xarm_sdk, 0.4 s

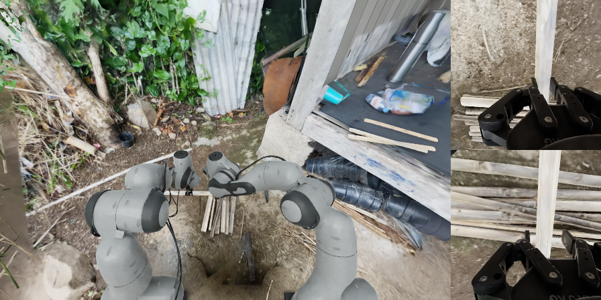R 527 102 91, 0 1 -100, -100 -1 0, 55. L 530 259 96, 0 0 -100, 100 0 0, 25. Camera -87 36 1141, 68 2 -74, 2 -100 -1
right.set_servo_cartesian([527.0, 101.9, 91.2, 179.8, 0.3, -89.6])
right.set_gripper_position(534)
left.set_servo_cartesian([530.4, 258.8, 95.5, -179.8, 0.1, 90.2])
left.set_gripper_position(243)

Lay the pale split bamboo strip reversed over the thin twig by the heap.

right.set_servo_cartesian([528.1, 102.2, 92.0, 179.9, 0.3, -89.5])
right.set_gripper_position(496)
left.set_servo_cartesian([530.5, 258.5, 95.3, -179.7, 0.0, 90.1])
left.set_gripper_position(0)
